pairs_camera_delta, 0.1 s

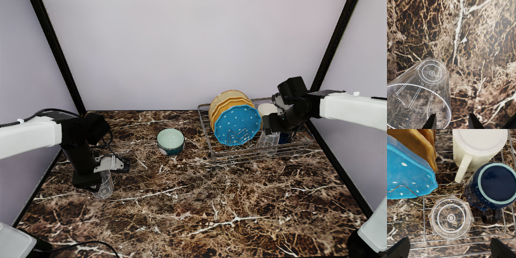R 303 -3 790, -2 26 97, 99 -9 5, 86. L -302 171 665, -3 73 68, 26 66 -70, 35. Camera 667, 0 -76 -65

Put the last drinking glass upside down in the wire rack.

R: grip=+1 | L: position x=+0 y=+9 z=+10 rotation rx=+0.5 ry=-0.2 rz=-0.6 grip=+1
